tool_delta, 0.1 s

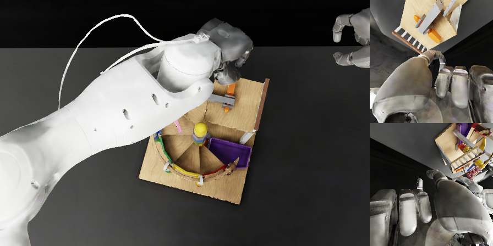R 308 779 317, -26 97 2, -8 0 -100, 24, tips -48 -78 195, -44 -108 195, -26 -77 96, -8 -80 90, 10 -86 79. L 113 803 280, 25 96 -7, 25 1 97, 0, tips -40 92 185, -40 97 186, -25 79 99, -6 81 93, 14 87 84. Camera 1030, 0 98 20, 100 0 0

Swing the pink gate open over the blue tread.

R500500500500500500502t500500500i500501500r500500500l500500500 L499501498500500500500t500500500i500500500m500500500
